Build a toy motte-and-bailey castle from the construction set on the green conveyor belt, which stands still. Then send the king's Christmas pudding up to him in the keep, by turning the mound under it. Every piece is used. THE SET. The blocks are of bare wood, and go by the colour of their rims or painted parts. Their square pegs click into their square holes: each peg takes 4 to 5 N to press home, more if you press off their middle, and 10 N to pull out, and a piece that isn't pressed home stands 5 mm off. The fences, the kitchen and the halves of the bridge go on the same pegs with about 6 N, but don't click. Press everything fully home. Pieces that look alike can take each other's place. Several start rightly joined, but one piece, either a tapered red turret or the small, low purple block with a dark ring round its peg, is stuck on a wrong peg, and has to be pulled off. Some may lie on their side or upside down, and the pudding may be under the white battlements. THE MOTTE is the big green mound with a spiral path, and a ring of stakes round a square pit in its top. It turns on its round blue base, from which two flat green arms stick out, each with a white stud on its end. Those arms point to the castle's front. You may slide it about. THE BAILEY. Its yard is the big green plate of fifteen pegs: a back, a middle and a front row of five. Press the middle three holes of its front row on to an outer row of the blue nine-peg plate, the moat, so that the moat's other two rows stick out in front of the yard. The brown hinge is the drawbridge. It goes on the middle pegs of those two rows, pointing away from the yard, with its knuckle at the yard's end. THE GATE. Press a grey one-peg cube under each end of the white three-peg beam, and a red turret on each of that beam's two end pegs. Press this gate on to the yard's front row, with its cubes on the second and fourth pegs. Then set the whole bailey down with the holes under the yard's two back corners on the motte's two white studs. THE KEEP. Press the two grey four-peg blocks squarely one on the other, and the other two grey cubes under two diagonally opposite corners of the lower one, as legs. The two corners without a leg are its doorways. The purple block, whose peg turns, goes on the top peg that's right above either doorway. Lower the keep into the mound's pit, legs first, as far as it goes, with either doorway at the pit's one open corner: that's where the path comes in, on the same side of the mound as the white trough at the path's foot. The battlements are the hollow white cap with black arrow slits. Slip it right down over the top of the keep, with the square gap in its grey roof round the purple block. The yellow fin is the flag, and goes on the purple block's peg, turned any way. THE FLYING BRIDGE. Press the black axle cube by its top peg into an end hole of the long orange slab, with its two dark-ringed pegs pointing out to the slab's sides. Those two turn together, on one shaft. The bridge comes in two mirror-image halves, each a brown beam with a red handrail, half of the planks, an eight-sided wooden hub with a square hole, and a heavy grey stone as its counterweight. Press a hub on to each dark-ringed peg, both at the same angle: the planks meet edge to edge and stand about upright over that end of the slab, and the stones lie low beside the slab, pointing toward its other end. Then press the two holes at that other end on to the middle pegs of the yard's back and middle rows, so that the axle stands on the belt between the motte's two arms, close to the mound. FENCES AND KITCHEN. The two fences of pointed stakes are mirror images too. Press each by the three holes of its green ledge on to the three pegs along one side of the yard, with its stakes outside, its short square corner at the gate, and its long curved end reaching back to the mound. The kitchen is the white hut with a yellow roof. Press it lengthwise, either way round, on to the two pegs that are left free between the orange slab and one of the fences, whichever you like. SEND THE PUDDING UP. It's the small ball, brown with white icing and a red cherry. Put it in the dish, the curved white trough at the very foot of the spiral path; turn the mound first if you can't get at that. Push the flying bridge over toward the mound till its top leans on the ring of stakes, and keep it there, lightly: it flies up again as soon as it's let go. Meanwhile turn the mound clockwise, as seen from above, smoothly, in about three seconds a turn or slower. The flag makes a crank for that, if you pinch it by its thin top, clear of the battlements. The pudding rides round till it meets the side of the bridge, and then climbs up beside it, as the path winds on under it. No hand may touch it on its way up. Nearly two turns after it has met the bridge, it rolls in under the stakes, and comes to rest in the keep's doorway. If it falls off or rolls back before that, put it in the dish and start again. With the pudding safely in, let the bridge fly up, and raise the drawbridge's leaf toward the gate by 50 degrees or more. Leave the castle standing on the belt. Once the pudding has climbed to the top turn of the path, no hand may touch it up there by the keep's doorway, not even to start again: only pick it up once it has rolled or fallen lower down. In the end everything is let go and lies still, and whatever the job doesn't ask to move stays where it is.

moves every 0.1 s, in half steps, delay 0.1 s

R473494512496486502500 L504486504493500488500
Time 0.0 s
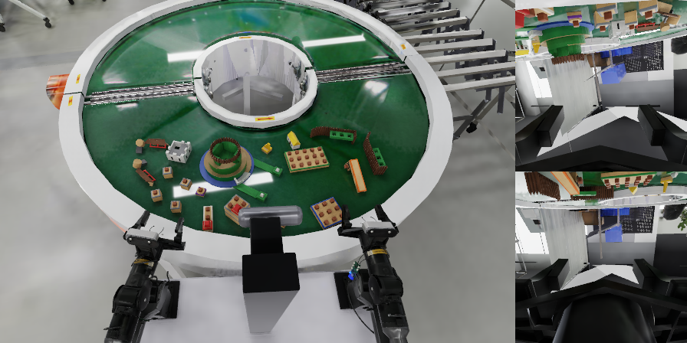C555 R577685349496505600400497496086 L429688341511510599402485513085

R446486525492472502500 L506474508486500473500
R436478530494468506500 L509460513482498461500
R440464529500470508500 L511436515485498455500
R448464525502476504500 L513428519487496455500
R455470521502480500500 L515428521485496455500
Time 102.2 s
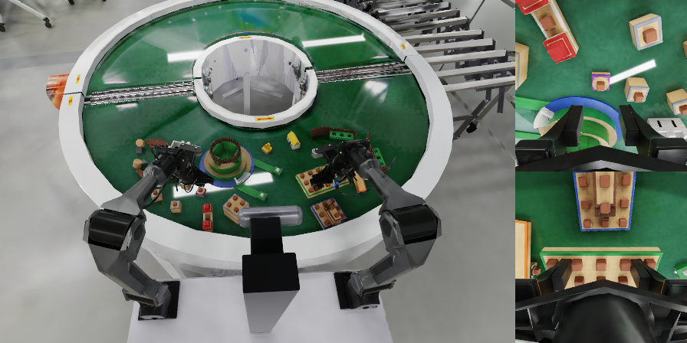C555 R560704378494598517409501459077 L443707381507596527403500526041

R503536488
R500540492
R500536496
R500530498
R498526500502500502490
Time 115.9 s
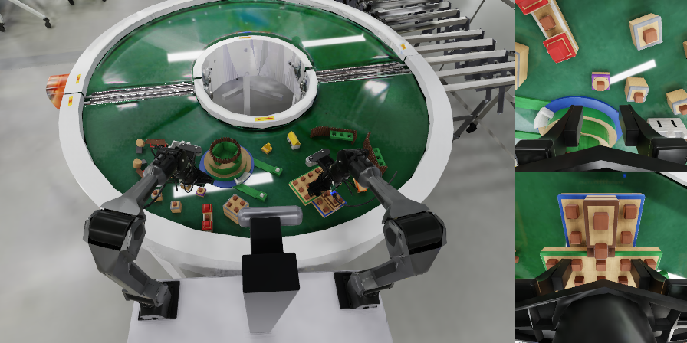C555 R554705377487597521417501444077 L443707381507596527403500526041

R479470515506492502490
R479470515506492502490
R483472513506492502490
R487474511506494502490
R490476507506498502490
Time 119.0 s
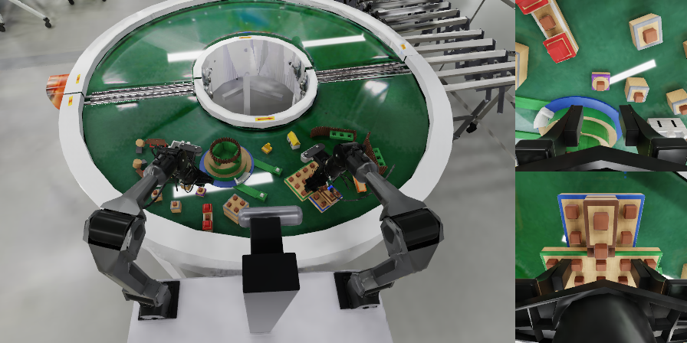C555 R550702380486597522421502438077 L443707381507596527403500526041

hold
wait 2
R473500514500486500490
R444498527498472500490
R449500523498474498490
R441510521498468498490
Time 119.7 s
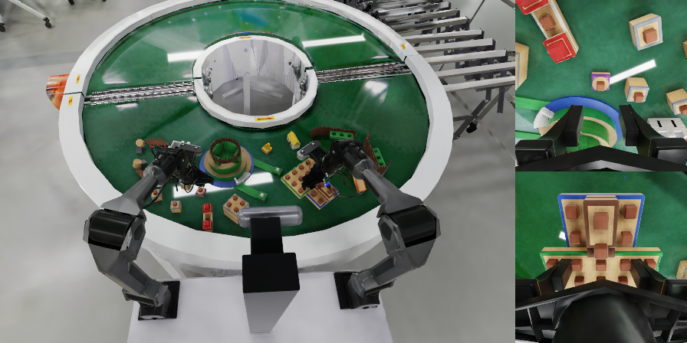C555 R544700383483596521427503431077 L443707381507596527403500526041

R435514520496464498490
R447514519496470498490
R441520517498470500490
R439526515498470500490
R443526513498470500490
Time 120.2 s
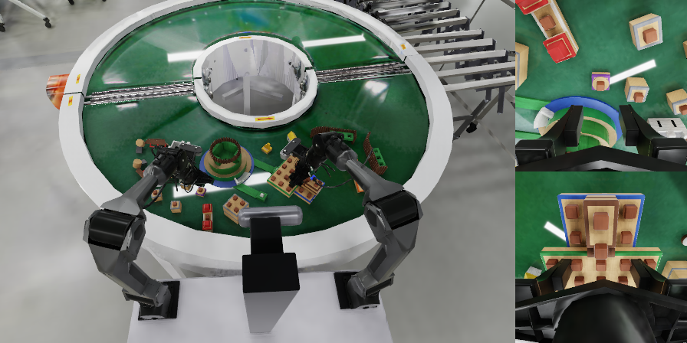C555 R534703387481597517441502419077 L443707381507596527403500526041

R457530510498478500490
R474534505500486500490
R484532503500492500490
R486528505502494502490
R490526501
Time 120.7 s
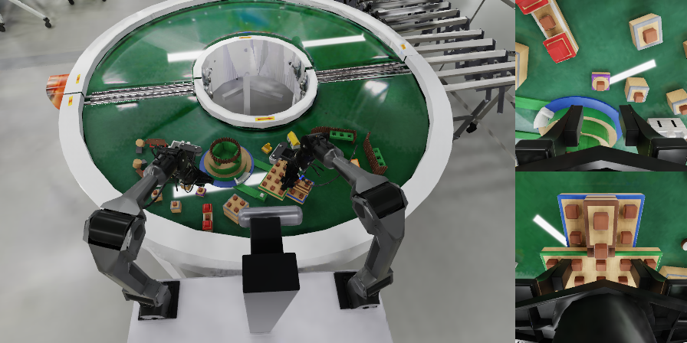C555 R526710389480597512452501412077 L443707381507596527403500526041

R490524501
R492522500500496500490
R492520500
R492520500502496500490
R492516500
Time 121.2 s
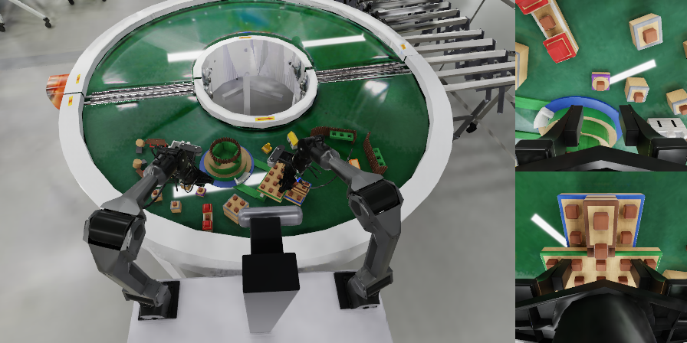C555 R525714389480597512453501412077 L443707381507596527403500526041

R494510500
R496506498
hold
hold
hold
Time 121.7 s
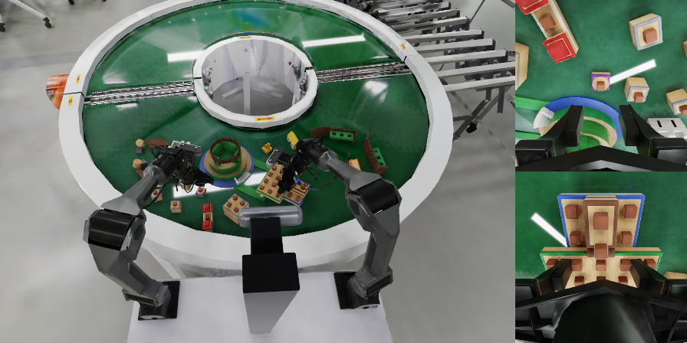C555 R524715389480597512453501412077 L443707381507596527403500526041

hold
hold
hold
hold
hold
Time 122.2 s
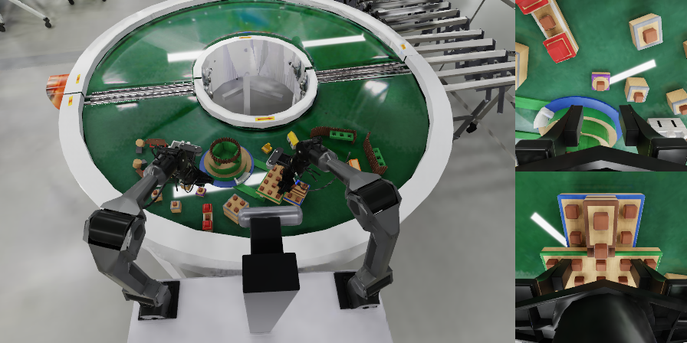C555 R524716389480597512454501411077 L443707381507596527403500526041

hold
R502498500498500500490
R502498498496500498490
R502512498
R502524498
R502524498
R502520500
R502514500
R500510500
R502510500
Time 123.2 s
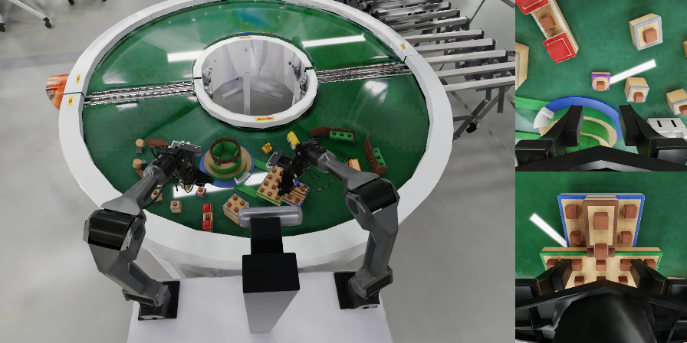C555 R524718389480597512454501411077 L443707381507596527403500526041

R502512498
R502512498
R502514498
R502514496
R504518496496500498490
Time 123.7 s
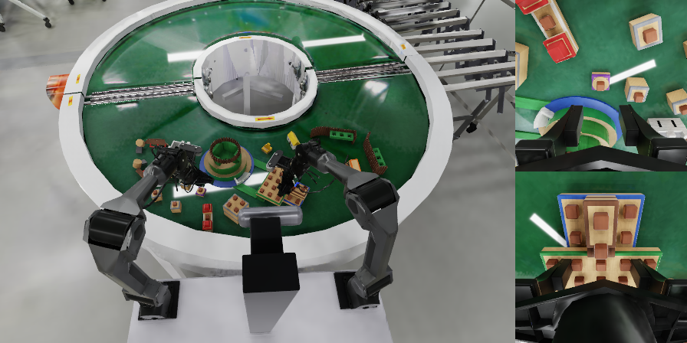C555 R524719389480597512454501411077 L443707381507596527404500526041

R504520494
R504518496
R504516494494498498490
R506516492494498496490
R506514492494498496490
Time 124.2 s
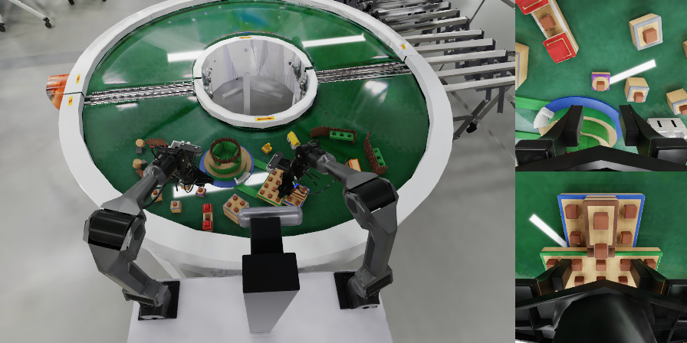C555 R525721388480597511454501411077 L443707381507596527404500526041

R506514492494498496490
R506514492494498496490
R506514492494500498490
R504510494
R502506496496500498490
R500500498498500500490
R498496502
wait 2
